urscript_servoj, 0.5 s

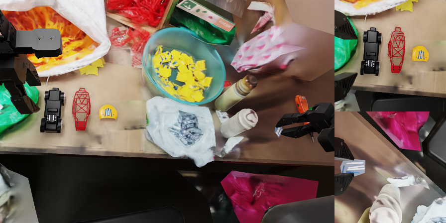R joints -34 -111 52 -112 4 -25 55, 340 -464 146, 17 5 -98, 79 59 16, 25. L joints -73 69 -73 -107 7 38 -80, 447 300 136, 2 -20 -98, -100 -2 -1, 64. Camera 144 204 727, 38 -36 -85, -15 -93 33
servoj([-0.5877, -1.9301, 0.9115, -1.9508, 0.0646, -0.4348, 0.9555]) # right
rq_move(197) # right
servoj([-1.2748, 1.2028, -1.2776, -1.8632, 0.1217, 0.6617, -1.3980]) # left
rq_move(104) # left

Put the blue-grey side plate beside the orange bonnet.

servoj([-0.6377, -1.9079, 0.8745, -1.9696, -0.0205, -0.5326, 0.9021]) # right
rq_move(255) # right
rq_move(102) # left
